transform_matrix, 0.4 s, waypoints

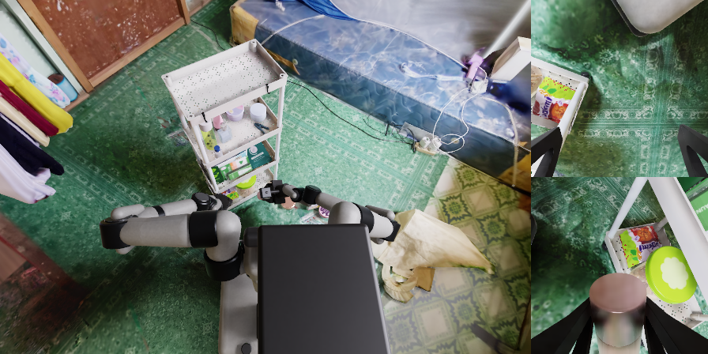R 349 50 326, 12 73 -68, 93 15 34, 38. L 245 241 358, 1 3 -100, -83 55 1, 89. Camera -161 43 1494, 46 0 -89, 0 -100 0
right matrix: -0.349 0.929 0.124 0.349 0.669 0.155 0.727 0.050 0.656 0.337 -0.675 0.326; gripper: 0.038
left matrix: -0.553 -0.833 0.009 0.245 -0.833 0.553 0.031 0.241 -0.031 0.010 -0.999 0.358; gripper: 0.089

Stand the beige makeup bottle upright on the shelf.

right matrix: -0.181 0.950 0.255 0.366 0.446 -0.152 0.882 0.075 0.876 0.274 -0.396 0.480; gripper: 0.000
left matrix: -0.553 -0.833 0.009 0.245 -0.833 0.553 0.031 0.240 -0.031 0.010 -0.999 0.358
